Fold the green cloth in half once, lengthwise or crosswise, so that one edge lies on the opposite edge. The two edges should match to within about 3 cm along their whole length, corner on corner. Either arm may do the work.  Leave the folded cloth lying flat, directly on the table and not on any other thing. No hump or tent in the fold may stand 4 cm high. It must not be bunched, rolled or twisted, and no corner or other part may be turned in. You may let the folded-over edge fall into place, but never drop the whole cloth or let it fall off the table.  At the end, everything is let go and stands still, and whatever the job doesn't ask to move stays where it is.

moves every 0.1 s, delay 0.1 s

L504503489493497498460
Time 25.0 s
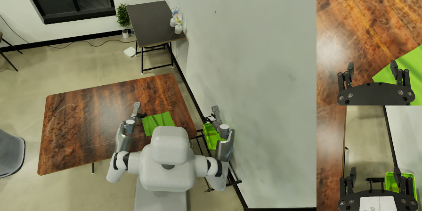C558 R603791409486558580598498519070e597781284 L468795418520560578597498477070e432783297

L507507478486493495460
L512505477486492493472
L508508475485492496491
L508512473483492496500
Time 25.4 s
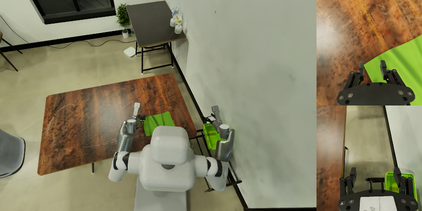C558 R603791409486558580598498519070e597781284 L471799409517573567599486490031e434784300

L509514474482492495500e510503509
L509514478484493494500e465486519
L507513485488494495500
L495513490491496501500
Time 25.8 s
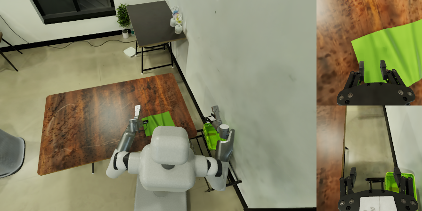C558 R603791409486558580598498519070e597781284 L476804400519584550597476505031e427780306

L498507495495498501500e463475519
L497507497496498501500e479484513
L499508496496498500500
L500508496496498499500
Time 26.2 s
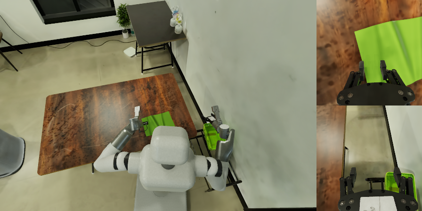C558 R603791409486558580598498519070e597781284 L476807398518587545597476509031e413772312

L501507496496498499500e488489510
L500507497495498499500e485485513
L498506498496499500500
L499506498497498499500
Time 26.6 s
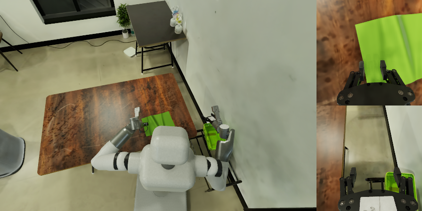C558 R603791409486558580598498519070e597781284 L476810396518590539596474514031e410769315

L500504498e493492506
L500502499e493492506
L498500501
hold
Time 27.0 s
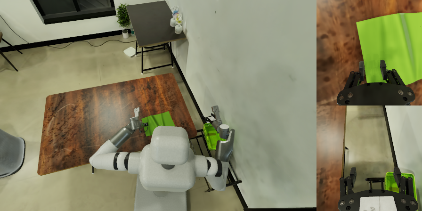C558 R603791409486558580598498519070e597781284 L476811395519590538595474516031e408767316

hold
L498503500
L497505500
L496506499e489487505
L497507499e487485508
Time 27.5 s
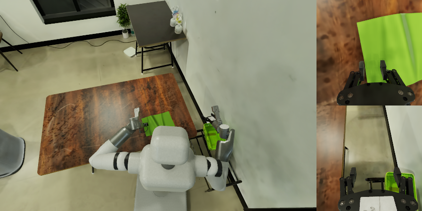C558 R603791409486558580598498519070e597781284 L476813395519590538595473516031e407766316

L496507500
L499506500
L500506500
L500507499e494491506
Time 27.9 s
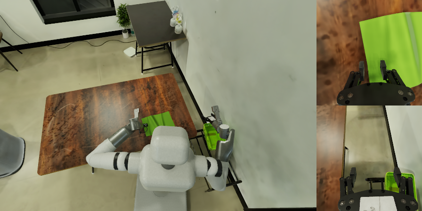C558 R603791409486558580598498519070e597781284 L475814396519590538595474516031e404763317

L500507499e492489508
L500500500500500500500
hold
hold
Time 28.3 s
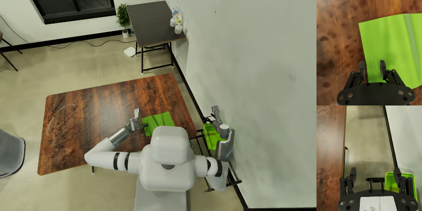C558 R603791409486558580598498519070e597781284 L476815396519590539595473516030e403760319

hold
L500502500500501500484
L500504500500501500484
L499504500500500500475
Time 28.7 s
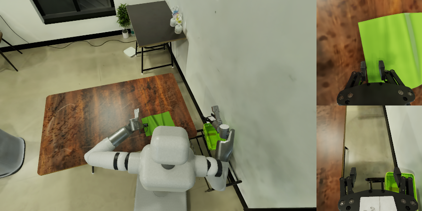C558 R603791409486558580598498519070e597781284 L476815396520590539595473515021e402760319

L499504500500500500483
L500503500500500501491e497495503
L499502499500500501491e497495503
L499500500500500500491
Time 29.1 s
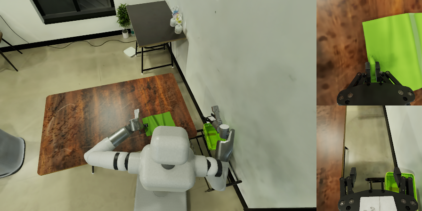C558 R603791409486558580598498519070e597781284 L476816396519590539595473515009e402760319

hold
hold
L503484501501500498491
L506467501501500497491
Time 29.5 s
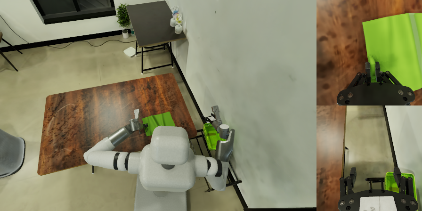C558 R603791409486558580598498519070e597781284 L476815395520590539595472516009e402758321

L512452506502500496491
L517447509503500496491e500488522
L525448512504500495491e505490530
L529452513504501496491
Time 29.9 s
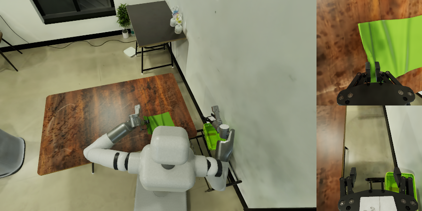C558 R603791409486558580598498519070e597781284 L482796397525588540593467516009e402755328

L533464513503501496491
L533474513503501496491
L531481512502501497491
L533491511502501497491e516492527
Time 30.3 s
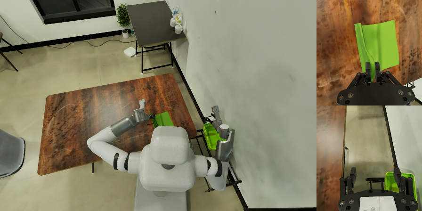C558 R603791409486558580598498519070e597781284 L495785402530586542591461515009e407752340

L534500512502500497491
L534504511501500497491
L534510509
L532516509e521501517
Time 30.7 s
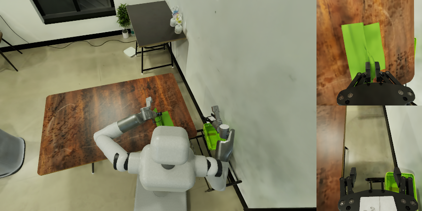C558 R603791409486558580598498519070e597781284 L507786406533584544590458514009e414752348

L530520508e519499516
L527520510
L528521508
L529522507
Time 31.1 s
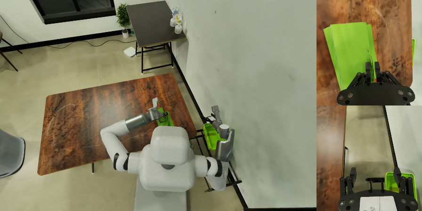C558 R603791409486558580598498519070e597781284 L518794410533584544589457514009e423754353

L527522506
L522520505e517499509
L518517504e512496509
L514512505
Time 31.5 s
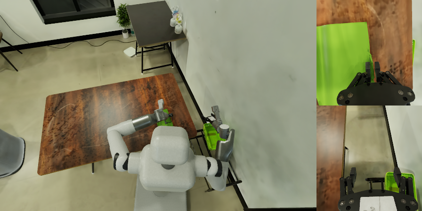C558 R603791409486558580598498519070e597781284 L529803413533584543589457514009e432756356

L509505503
L506505502
L506507503
L506508501e503497503
